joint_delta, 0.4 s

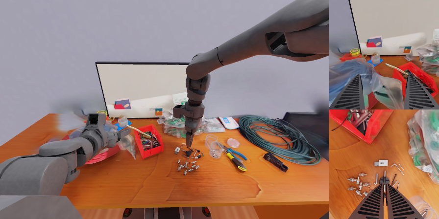R joints 29 -15 -134 -80 100 -59 20, 263 -111 74, 0 0 -100, 86 -51 0, 7. L joints 104 1 -5 -160 -3 79 -3, 252 247 171, 88 -1 -48, 0 -100 1, 119. Base. Camera -240 24 575, 86 -1 -50, -1 -100 1

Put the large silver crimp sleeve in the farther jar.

R532463447489367561635496 B500500500
